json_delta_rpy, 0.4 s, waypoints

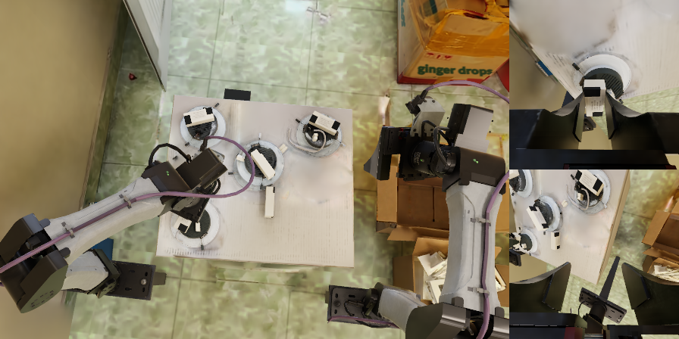R 293 -276 190, 39 42 -82, 24 -90 -35, 84. L 172 136 64, 15 -5 -99, -34 -94 -1, 30. Camera 31 -28 1037, 25 3 -97, 11 -99 0

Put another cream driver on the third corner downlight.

{"right": {"rotation": {"roll": 0.0, "pitch": 0.1, "yaw": 0.0}}, "left": {"position": {"x": 2.5, "y": -0.1, "z": -11.1}, "rotation": {"roll": -0.1, "pitch": 0.6, "yaw": -0.5}, "grip": 0.00}}
